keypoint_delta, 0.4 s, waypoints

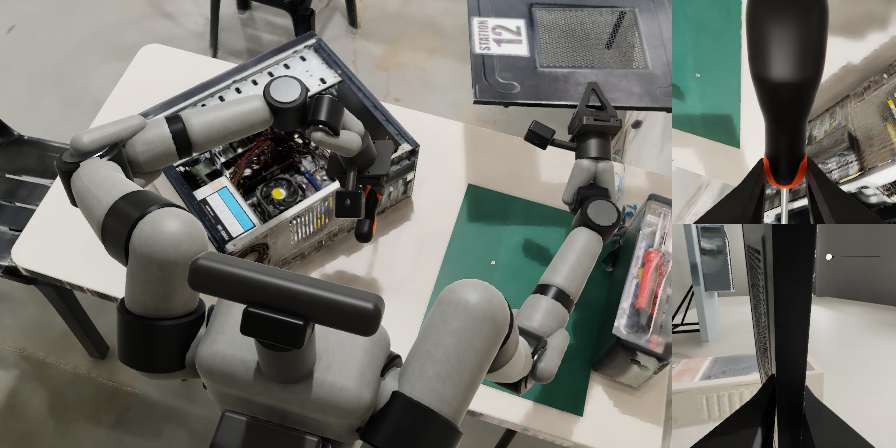R 433 954 836, 8 -21 97, -3 -98 -21, 11. L 65 1029 686, 29 96 -2, -94 29 17, 25. Camera 1242, 0 86 51, 100 0 0

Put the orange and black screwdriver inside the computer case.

R500500500500489497501511502 L396497631540489492491501499
